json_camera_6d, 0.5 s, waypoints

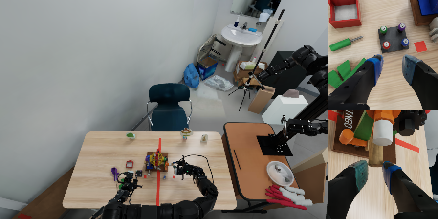R 69 402 1181, -74 -4 67, 2 -100 -3, 15. L -213 485 1150, 15 -12 98, 98 13 -14, 23. Camera 1273, -1 -62 -78
{"right": {"position": [0.069, 0.402, 1.181], "rotation": [-0.667, 0.006, -0.745, 0.023, -0.999, -0.029], "gripper": 0.015}, "left": {"position": [-0.213, 0.485, 1.150], "rotation": [0.115, -0.984, -0.138, 0.981, 0.134, -0.137], "gripper": 0.023}}

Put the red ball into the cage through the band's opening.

{"right": {"position": [0.069, 0.402, 1.182], "rotation": [-0.666, 0.001, -0.746, 0.030, -0.999, -0.029], "gripper": 0.000}, "left": {"position": [-0.214, 0.492, 1.174], "rotation": [0.113, -0.985, -0.129, 0.984, 0.129, -0.124], "gripper": 0.022}}
